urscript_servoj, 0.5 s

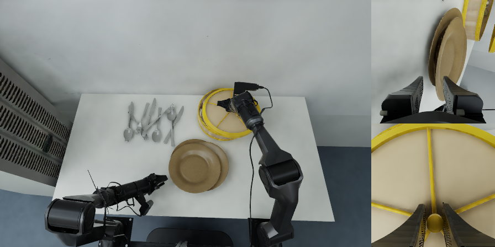R joints 18 117 -101 -13 56 30, 493 -183 160, 44 -5 -90, -12 -99 -1, 15. L joints -4 89 -6 66 -54 69, 188 114 66, 37 -77 -53, 34 -41 84, 31. Camera 12 -1 990, 43 2 -90, 1 -100 -2
servoj([0.3136, 2.0383, -1.7665, -0.2285, 0.9714, 0.5186]) # right
rq_move(216) # right
servoj([-0.0763, 1.5600, -0.1119, 1.1574, -0.9382, 1.2004]) # left
rq_move(176) # left

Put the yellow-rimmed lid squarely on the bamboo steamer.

servoj([0.3566, 2.0983, -1.8516, -0.3012, 0.9672, 0.6326]) # right
rq_move(255) # right
servoj([-0.1333, 1.5969, -0.1328, 1.0799, -0.9376, 1.2505]) # left
rq_move(179) # left
